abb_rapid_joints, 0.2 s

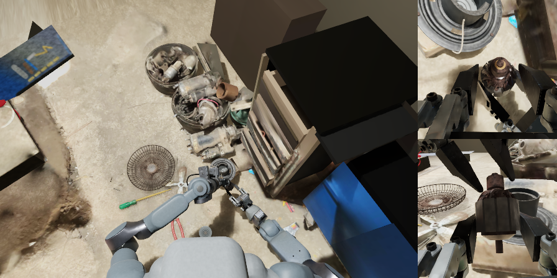R joints -66 54 -14 74 27 35 -6, 441 -107 171, 79 60 -13, 61 -79 3, 42. L joints 35 -69 27 -95 -105 26 -57, 453 -90 208, 34 -42 -84, 0 -90 45, 42. Camera 56 -19 1521, 44 0 -90, -3 -100 -2
T_ROB_R: MoveAbsJ [-65.5,53.6,-13.8,74.1,26.7,34.7,-6.4], vmax, fine, tool0;
T_ROB_R: g_MoveTo 41.9;
T_ROB_L: MoveAbsJ [35.2,-69.3,27.2,-94.8,-104.6,25.5,-56.6], vmax, fine, tool0;
T_ROB_L: g_MoveTo 42.2;

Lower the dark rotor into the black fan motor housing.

T_ROB_R: MoveAbsJ [-65.4,53.7,-13.8,74.2,26.6,34.9,-6.3], vmax, fine, tool0;
T_ROB_R: g_MoveTo 27.9;
T_ROB_L: MoveAbsJ [34.1,-69.7,28.9,-93.0,-104.8,24.4,-55.3], vmax, fine, tool0;
T_ROB_L: g_MoveTo 41.5;
